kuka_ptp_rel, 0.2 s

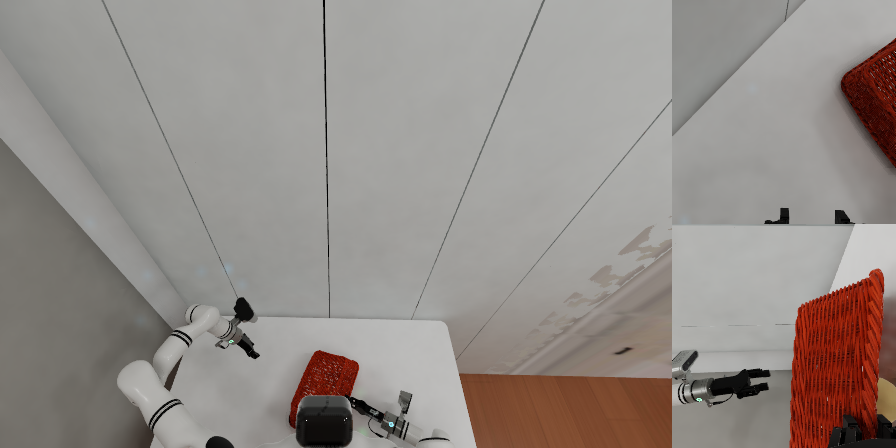R joints -1 113 72 29 136 -83 -243, 227 -69 82, 45 89 -10, -4 -9 -100, 20. L joints -45 -58 128 71 74 72 -143, 370 279 184, 5 -22 -98, -82 -57 9, 45. Camera -59 -17 1320, 69 -1 -73, -1 -100 1

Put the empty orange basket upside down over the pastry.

R: PTP_REL {A1 1.09, A2 -0.04, A3 -0.04, A4 -2.41, A5 -0.37, A6 0.58, A7 -1.23}
R: GRIP(16.1)
L: GRIP(45.0)
